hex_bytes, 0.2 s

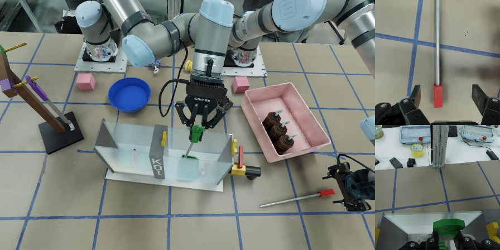R 55 500 255, -9 77 -63, -99 -4 10, 23. L 532 681 157, -7 99 9, -20 -10 97, 74. Camera 796, 6 87 50, 100 -7 0

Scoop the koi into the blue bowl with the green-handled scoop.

8087787FD800800800FEA800800800800800800268
